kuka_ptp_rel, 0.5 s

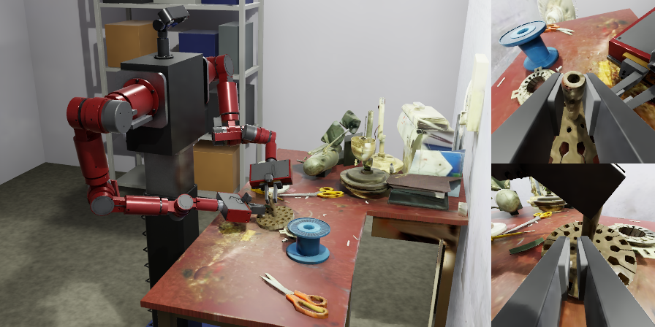R joints 90 -101 53 72 -52 -2 -135, 399 -87 53, 77 60 -22, 61 -79 -3, 6. L joints -105 -111 143 -81 -18 50 33, 436 -81 99, 26 -81 -53, -96 -19 -19, 17. Camera 948 -1737 860, -32 88 -34, 94 34 0

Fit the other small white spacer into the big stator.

R: PTP_REL {A1 24.58, A2 30.08, A3 -28.69, A4 23.08, A5 42.33, A6 -32.80, A7 1.62}
R: GRIP(36.0)
L: GRIP(7.4)
